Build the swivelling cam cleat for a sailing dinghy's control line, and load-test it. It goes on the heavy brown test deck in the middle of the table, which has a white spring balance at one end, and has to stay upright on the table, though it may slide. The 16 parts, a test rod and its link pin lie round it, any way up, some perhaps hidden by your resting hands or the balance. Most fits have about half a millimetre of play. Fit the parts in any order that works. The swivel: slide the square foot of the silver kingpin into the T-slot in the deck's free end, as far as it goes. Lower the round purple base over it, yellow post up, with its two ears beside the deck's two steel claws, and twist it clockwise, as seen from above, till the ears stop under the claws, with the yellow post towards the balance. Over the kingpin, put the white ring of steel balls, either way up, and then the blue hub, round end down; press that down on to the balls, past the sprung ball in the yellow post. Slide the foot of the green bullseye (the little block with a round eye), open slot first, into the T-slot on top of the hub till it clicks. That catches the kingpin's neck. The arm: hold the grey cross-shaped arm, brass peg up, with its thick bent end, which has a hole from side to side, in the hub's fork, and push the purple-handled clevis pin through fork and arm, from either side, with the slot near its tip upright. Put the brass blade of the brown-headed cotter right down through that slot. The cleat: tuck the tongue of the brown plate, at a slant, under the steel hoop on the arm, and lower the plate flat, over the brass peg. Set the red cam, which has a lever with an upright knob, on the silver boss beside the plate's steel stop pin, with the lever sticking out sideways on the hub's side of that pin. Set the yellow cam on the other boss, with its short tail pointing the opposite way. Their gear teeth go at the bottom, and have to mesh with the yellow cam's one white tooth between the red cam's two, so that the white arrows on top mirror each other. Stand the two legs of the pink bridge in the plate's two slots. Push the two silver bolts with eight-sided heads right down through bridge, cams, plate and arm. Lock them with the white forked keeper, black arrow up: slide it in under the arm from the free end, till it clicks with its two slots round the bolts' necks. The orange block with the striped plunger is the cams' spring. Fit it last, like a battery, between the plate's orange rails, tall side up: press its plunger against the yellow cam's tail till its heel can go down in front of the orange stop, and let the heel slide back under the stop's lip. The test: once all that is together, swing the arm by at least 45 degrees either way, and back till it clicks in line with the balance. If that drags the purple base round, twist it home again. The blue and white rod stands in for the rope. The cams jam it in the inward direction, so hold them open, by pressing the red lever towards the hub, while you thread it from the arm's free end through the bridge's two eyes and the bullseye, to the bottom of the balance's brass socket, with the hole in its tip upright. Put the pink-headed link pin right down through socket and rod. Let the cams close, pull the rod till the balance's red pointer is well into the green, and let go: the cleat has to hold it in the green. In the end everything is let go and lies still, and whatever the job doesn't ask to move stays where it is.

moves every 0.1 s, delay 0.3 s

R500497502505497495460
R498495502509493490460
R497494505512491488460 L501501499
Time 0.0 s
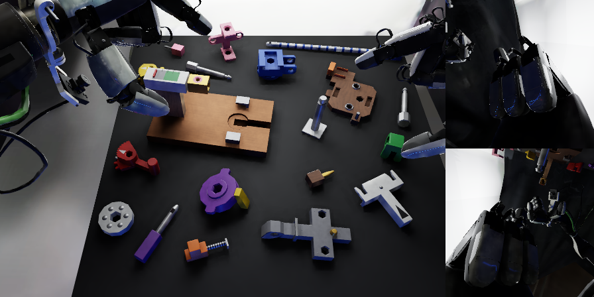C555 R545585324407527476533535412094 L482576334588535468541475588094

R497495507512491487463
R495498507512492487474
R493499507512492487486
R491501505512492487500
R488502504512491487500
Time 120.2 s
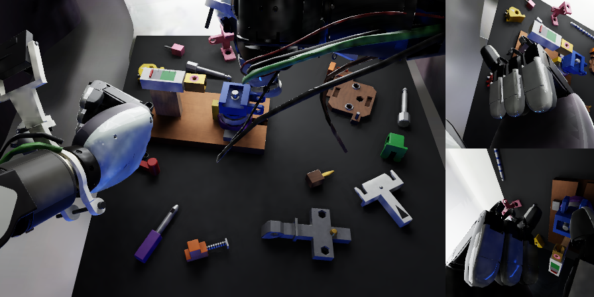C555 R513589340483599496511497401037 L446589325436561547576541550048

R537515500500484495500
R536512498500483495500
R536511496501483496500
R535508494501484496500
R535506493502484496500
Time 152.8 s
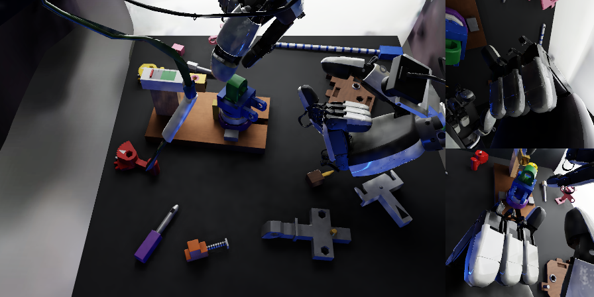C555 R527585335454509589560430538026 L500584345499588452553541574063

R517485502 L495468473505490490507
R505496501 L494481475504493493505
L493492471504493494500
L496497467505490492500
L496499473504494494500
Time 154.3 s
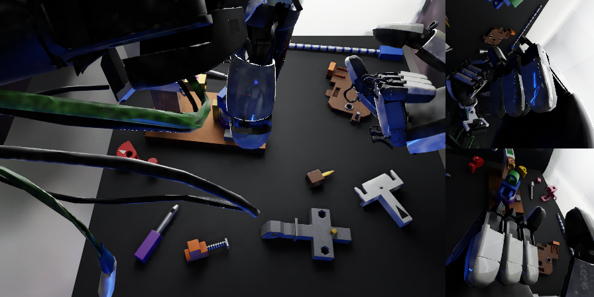C555 R538574336456508589560429537026 L505571312550584479525509596075

L507525479502495496500
L507526478502496497500
L511530478501497498500
L513532482502497497500
L513533483501498497500
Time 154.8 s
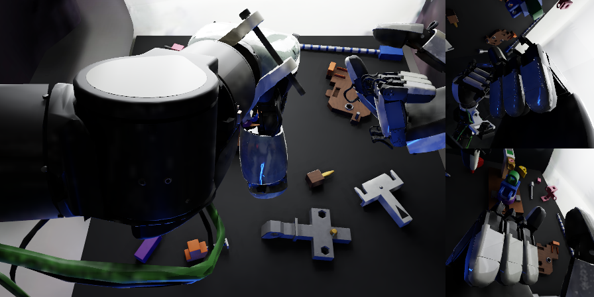C555 R538574336456508589560429537026 L507580304558580487516504599075

L509524487
L508519492500499500500
L508517497
L509517497501499499500
L508514496
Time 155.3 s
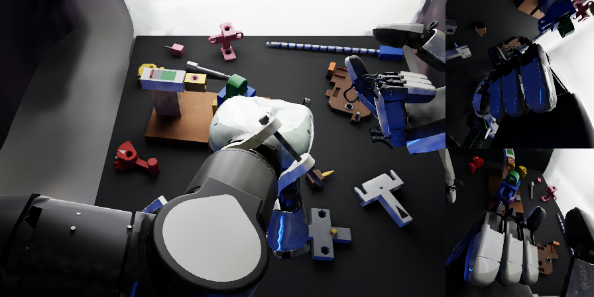C555 R538574336456508589560429537026 L512593296563577491512502599075

L506511497500499500500
L505509498
L504508499
L504508499500500499500
L504507500
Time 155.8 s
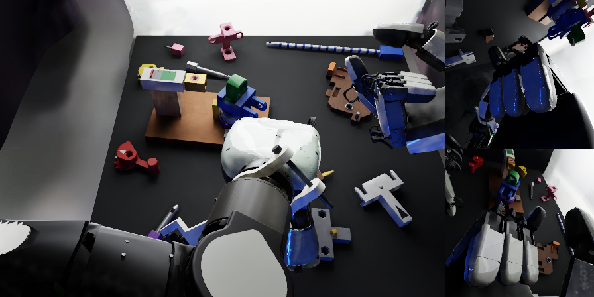C555 R538574336456508589560429537026 L516599295564576493509501600075

L503507500
L502504500
hold
hold
hold
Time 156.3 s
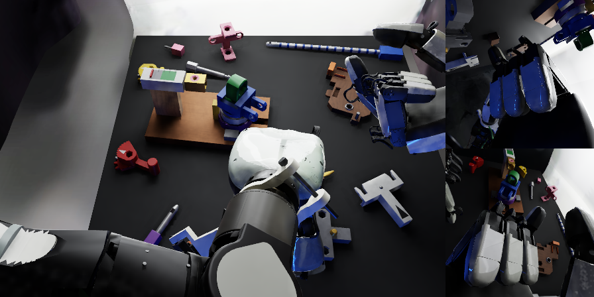C555 R538574336456508589560429537026 L517602294565576493509501600075

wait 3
L506507499
L511512499501499500500
L513514497
L511511497
L509508498
L508507499
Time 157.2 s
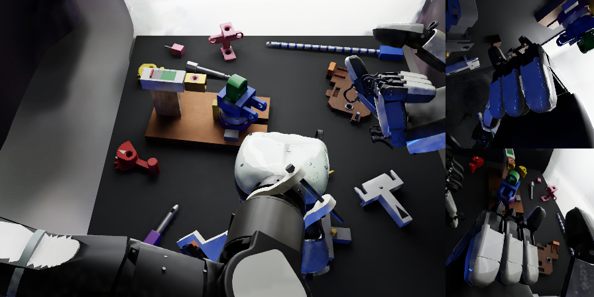C555 R538574336456508589560429537026 L519605295565576495508500600075

L507507499
L505505498
L505505499
L505505499
L504505499
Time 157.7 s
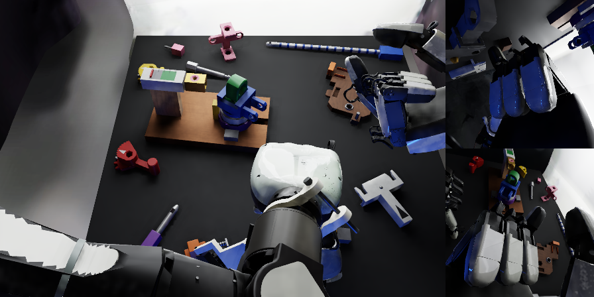C555 R538574336456508589560429537026 L523609294565576495508500600075

L503503499500500500491
L502502499500500500491
L501502499500500500495
hold
L500501500500500500460
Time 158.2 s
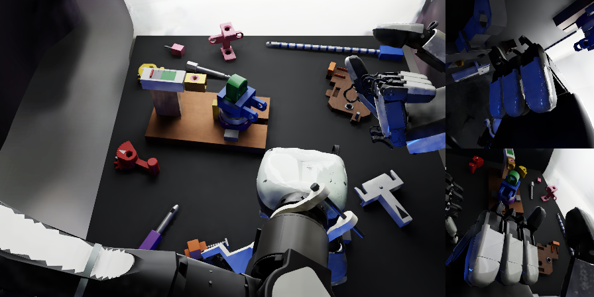C555 R538574336456508589560429537026 L524610294565576495508500600073

L500500500500500500460
L500500500500500500460
L500500500500500500460
L500500500500500500460
hold
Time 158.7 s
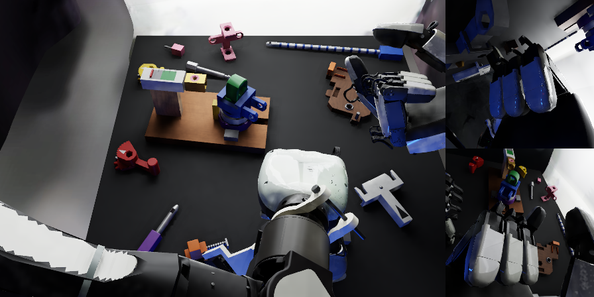C555 R538574336456508589560429537026 L525611294565576495508500600062

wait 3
L500494500
L500489499
L500478499
L501468501
L502475503
L500488503
L499497501
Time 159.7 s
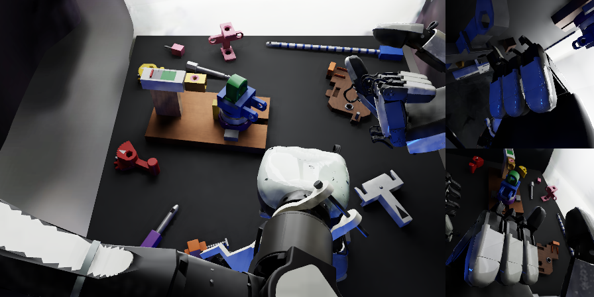C555 R538574336456508589560429537026 L524606293564577494508501600062

hold
hold
hold
hold
hold
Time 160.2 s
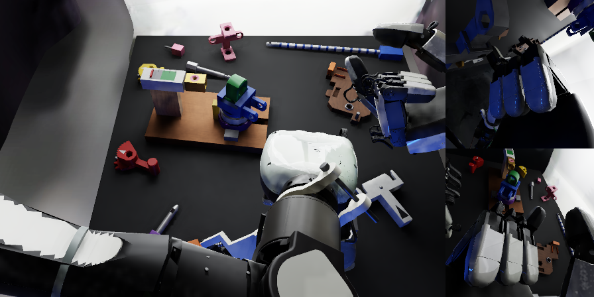C555 R538574336456508589560429537026 L525602294565576495508500600062

R502499490493501497506
R504499480486501494506
R506497470485499493505 L502492504
R511498469486500493505 L504484507501501499490
R511501467485501493500 L503475517503503497490
R510503467485501493500 L499471524505504497490
R508503471487500494500 L493472531507504497490
R507503477489500495500 L490474534508504497490
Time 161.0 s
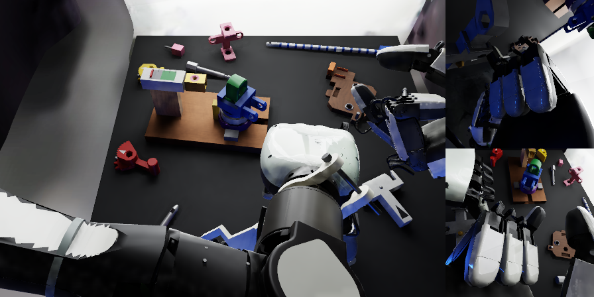C555 R539577323460538583554436555027 L525598296565575494510499600062

R506503480490500496500 L489476534509505497490
R503506481487501495500 L491476535511508497490
R502508483485501494500 L493476534513509498490
R499504489491499496500 L493484525509506500490
R499501495 L500492518509507501490
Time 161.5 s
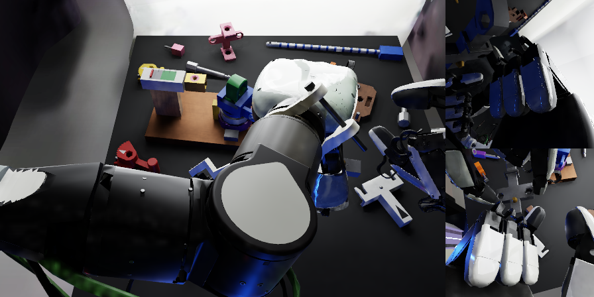C555 R541579313465557574550445567027 L524587307569573496519487597062

L509496515510511501490
L513503511509510501490
L512509505505505501490
L513512500502503501490
L514509498501503501490
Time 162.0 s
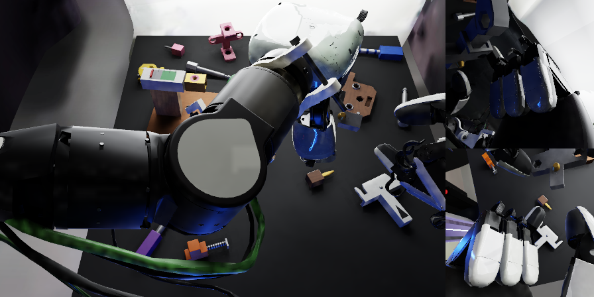C555 R542581309468566568548450572027 L525580318569572499532470590062

L511507499501503500490
L510506500501503500490
L508506500
L508506500501502501490
L509505499502502500490
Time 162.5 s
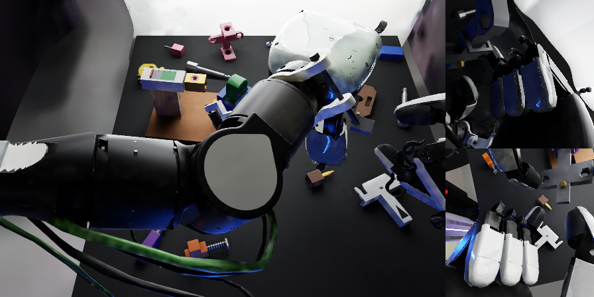C555 R542581309468567567548450572027 L530584319569573499538466586062

L506504499
L504503499
hold
hold
hold
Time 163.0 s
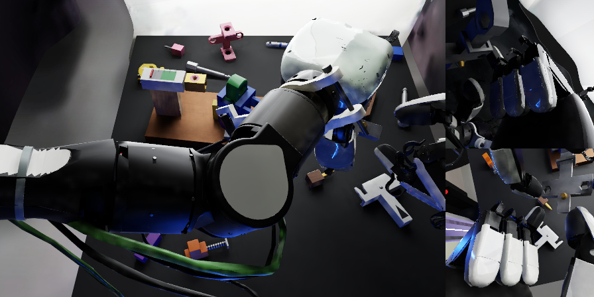C555 R542581309468567567548450572027 L532585318568573498540465585062

hold
R498505506
R495509510
R494512511
R495508507
R496507505
R497506506
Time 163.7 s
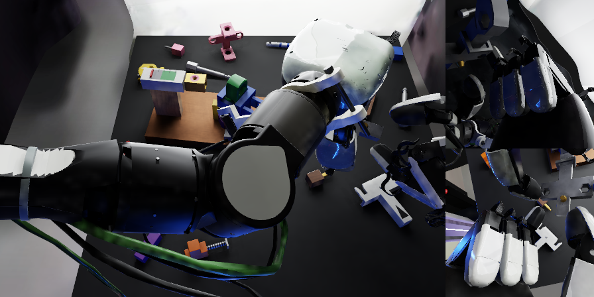C555 R541583311467567567548450573027 L533586318568573498540465585062

R497506506
R497506506
R497505505
R497505506
R497505506
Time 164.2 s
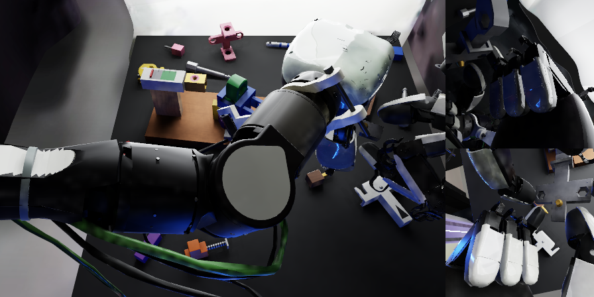C555 R539585313467567567547450573027 L533586318568573498540465585062

R498504504500500500471
R499502502500500500471
R500501501500501500482
R500501501500501500489
R500501500500500500489
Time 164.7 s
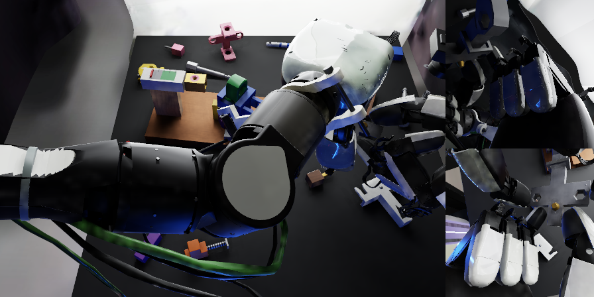C555 R539587315467567567547450573018 L532586318568573498540465585062

R500500501500500500489
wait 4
L500500500500500500520
L500500500500500500520
L498496499500500500517
L496493499500500501510
L491488500500500500507
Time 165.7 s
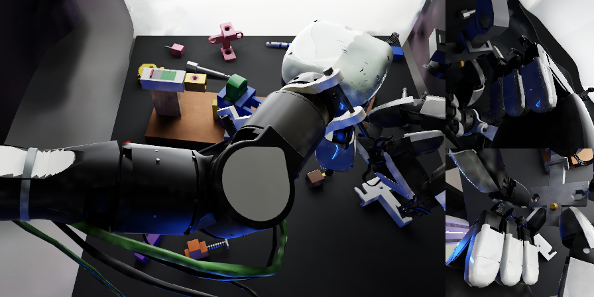C555 R538588315468567567548450573016 L532586318568573498540465585066

L488485501500500500506
L482482502500500500505
L478479502
L484485502
L490493502
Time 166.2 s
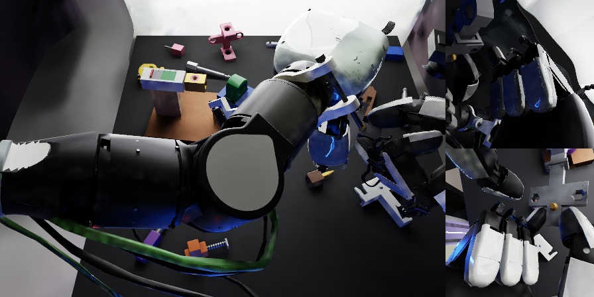C555 R538588315468567567547450573016 L530582318568573498540465585073

L496499501
hold
hold
hold
L492493510500496499460
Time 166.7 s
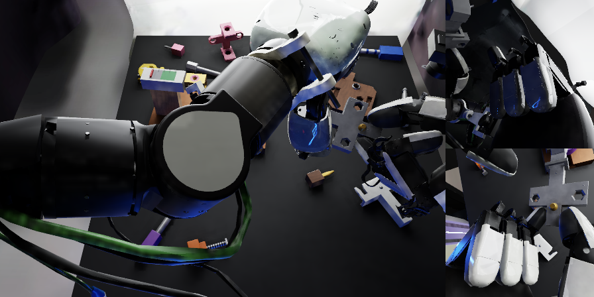C555 R538588315468567567547450573016 L525578319568573499539465585073

L483486521499493499460
L483486522500493499466
L480486523500491498484
L477486525499489498494
L473483529499488497500
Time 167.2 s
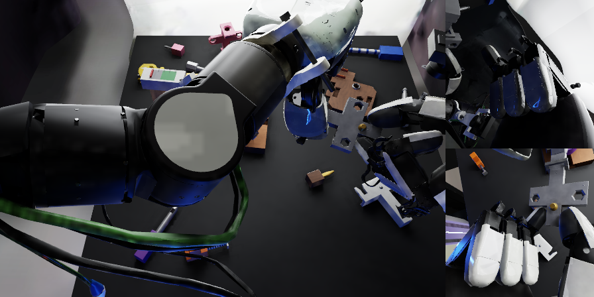C555 R538588315468567567547450573016 L522575322569572500536466587044

L480488521501491498500
L478491520500491498500
L475491521498489497500
L471488525498487496500
L465489527497485496500
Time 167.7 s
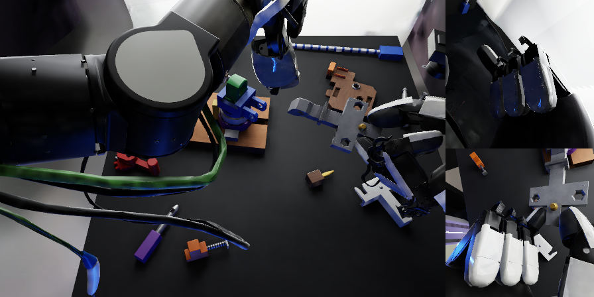C555 R538588315468567567547450573016 L514569331571570509521466591034

L464491526496485496500
L468493522497487496500
L467494520497487495500
L465496518495485495500
L470497515496488496500
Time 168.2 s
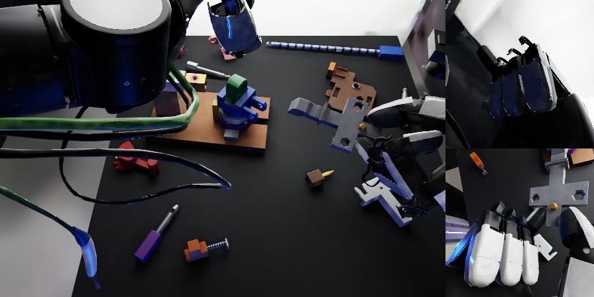C555 R538588315467567567547450573016 L500565342572566521499471596034

L468499514496487495500
L465501513494485494500
L472501510495489496500
L471502509495489495500
L468504507493487493500
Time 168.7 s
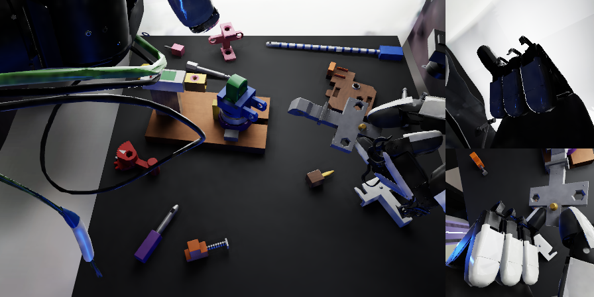C555 R538588315468567567547450573016 L488564347573562528480480596034

L463508505490484492500
L461508505490483492500
L464510502490484492500
L467511499490485492500
L470513495489486491500
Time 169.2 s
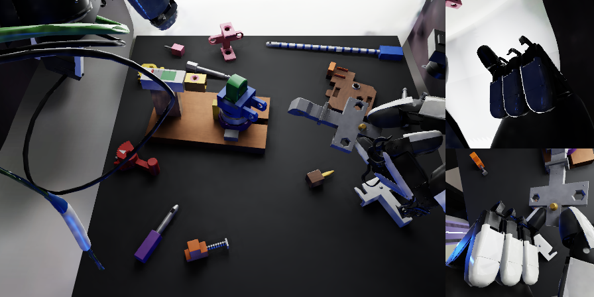C555 R538588315468567567547450573016 L473568350573558537456498590034

L472513494489486491500
L473514491488486491500
L475515490488486491500
L478515488488487490500
L480515487488487491500
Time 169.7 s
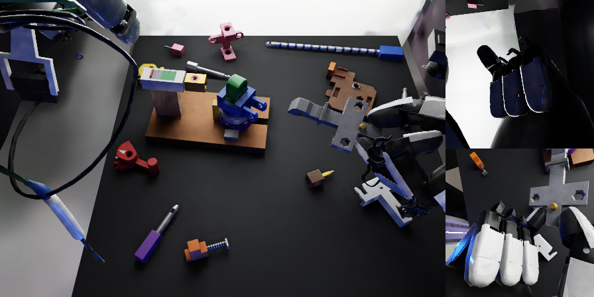C555 R538588315467567567547450573016 L462573348573554541441520578034

L482515485487488491500
L484515483487488490500
L487514482487488490500
L488514481487489490500
L491513480487489490500
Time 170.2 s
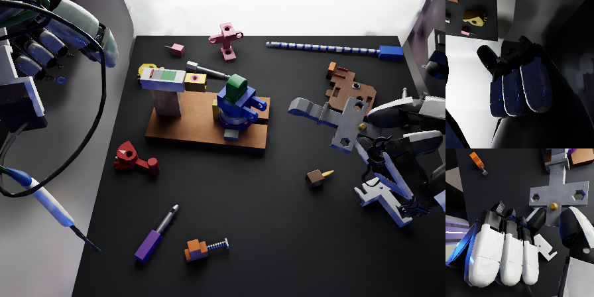C555 R538588315467567567547450573016 L456580341574550545433546559034

L493513479487489490500
L495512479486490490500
L496511479486490490500
L498509479486490490500
L499508478486490490500
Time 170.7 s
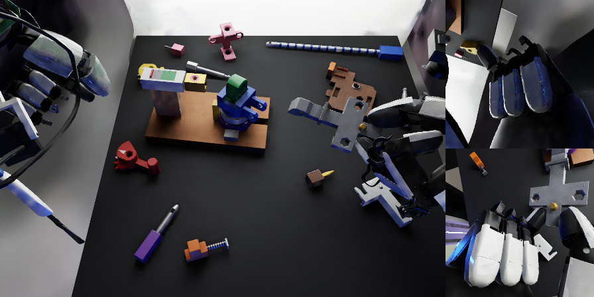C555 R538588315467567567547450573016 L454586330576546546437571532034

L501506478486491490500
L501505478486491490500
L503504478486491490500
L504503478486491490500
L505502479486491490500
